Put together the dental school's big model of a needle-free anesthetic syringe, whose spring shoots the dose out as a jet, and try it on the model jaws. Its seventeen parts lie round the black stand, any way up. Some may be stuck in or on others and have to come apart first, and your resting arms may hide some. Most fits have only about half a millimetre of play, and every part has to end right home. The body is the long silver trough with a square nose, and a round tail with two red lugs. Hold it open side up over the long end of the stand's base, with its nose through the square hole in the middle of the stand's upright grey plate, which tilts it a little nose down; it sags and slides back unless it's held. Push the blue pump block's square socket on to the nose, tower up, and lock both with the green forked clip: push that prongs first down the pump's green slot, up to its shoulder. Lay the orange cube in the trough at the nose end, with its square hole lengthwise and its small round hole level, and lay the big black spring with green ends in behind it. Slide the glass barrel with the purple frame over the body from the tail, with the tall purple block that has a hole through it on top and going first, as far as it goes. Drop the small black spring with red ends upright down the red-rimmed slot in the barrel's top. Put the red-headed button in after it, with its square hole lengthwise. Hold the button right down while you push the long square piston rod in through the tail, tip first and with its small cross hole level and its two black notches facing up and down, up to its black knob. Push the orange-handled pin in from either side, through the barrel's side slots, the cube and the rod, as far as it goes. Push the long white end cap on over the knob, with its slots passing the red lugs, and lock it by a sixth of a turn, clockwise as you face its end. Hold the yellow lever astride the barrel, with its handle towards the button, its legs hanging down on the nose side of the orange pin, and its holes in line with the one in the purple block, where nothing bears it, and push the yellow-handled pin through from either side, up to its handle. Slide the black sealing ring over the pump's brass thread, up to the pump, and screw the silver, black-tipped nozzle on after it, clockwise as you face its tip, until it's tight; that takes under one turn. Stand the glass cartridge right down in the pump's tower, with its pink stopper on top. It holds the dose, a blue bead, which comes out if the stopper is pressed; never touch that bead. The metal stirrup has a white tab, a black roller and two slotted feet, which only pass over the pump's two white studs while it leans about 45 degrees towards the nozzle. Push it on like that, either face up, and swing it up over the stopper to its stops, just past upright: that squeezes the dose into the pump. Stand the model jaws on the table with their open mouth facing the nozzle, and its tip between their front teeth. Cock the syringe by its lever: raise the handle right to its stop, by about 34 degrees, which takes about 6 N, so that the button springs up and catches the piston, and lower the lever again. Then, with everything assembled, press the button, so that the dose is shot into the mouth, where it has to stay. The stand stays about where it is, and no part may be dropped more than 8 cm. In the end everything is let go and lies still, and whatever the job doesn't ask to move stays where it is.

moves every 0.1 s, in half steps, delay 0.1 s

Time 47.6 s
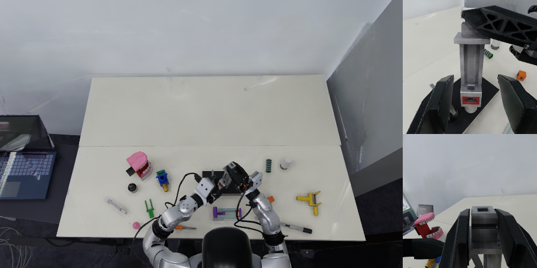C563 R525731337440480578572530563024e566757261 L519743325571531564569493428045e460750273

hold
hold
hold
R503496501 L508504509
R504490500 L519508518
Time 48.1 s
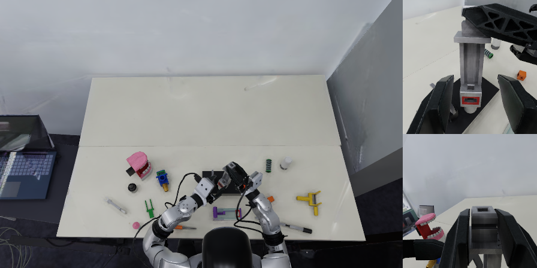C563 R525731337440479577571530563024e566757261 L519743325570531564569493428045e460750274

R507486501 L524510527503500501500
R507482501 L528510525
R504488500 L526510526
R503494501 L527510523504502500500
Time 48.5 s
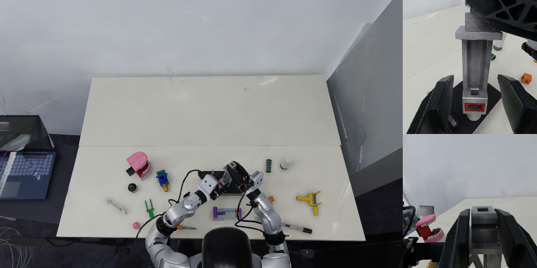C563 R526729337440479577572529563024e567757262 L523746330570531564569493428045e462750276

L518506516
R503500503 L517502515
L519500514
L519500514
